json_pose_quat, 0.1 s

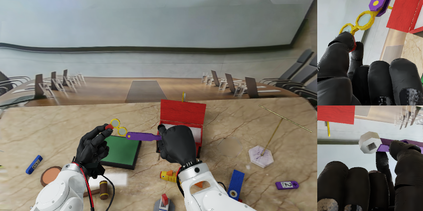R 440 9 261, 52 74 -43, -77 19 -60, 10, tips 12 -133 184, 15 -152 181, -3 -130 114, 11 -124 105, 25 -126 96. L 471 167 284, 49 -63 60, 79 3 -61, 4, tips -3 148 195, -8 151 181, -25 138 99, -4 131 97, 12 130 94. Camera 33 23 810, 70 -2 -71, -5 -100 -2
{"right": {"position": [0.440, 0.009, 0.261], "rotation": [0.530, -0.632, 0.562, 0.060], "gripper": 0.010, "thumb": [0.012, -0.133, 0.184], "index": [0.015, -0.152, 0.181], "middle": [-0.003, -0.130, 0.114], "ring": [0.011, -0.124, 0.105], "little": [0.025, -0.126, 0.096]}, "left": {"position": [0.471, 0.167, 0.284], "rotation": [0.562, 0.008, 0.448, -0.695], "gripper": 0.004, "thumb": [-0.003, 0.148, 0.195], "index": [-0.008, 0.151, 0.181], "middle": [-0.025, 0.138, 0.099], "ring": [-0.004, 0.131, 0.097], "little": [0.012, 0.130, 0.094]}}

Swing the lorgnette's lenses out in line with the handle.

{"right": {"position": [0.439, 0.001, 0.253], "rotation": [0.560, -0.597, 0.568, 0.083], "gripper": 0.000, "index": [0.015, -0.153, 0.182]}, "left": {"position": [0.465, 0.160, 0.289], "rotation": [0.606, -0.028, 0.416, -0.678], "gripper": 0.000, "thumb": [-0.004, 0.148, 0.195]}}
